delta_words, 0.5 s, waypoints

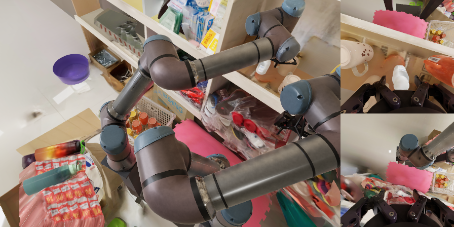R 420 646 339, -1 100 0, -88 0 48, 88. L 459 692 771, 9 98 15, -87 0 49, 88. Camera 1723, 0 82 57, 100 0 0

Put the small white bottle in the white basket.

R right 0 tipaway 0 L right 0 tipaway 0 close 40
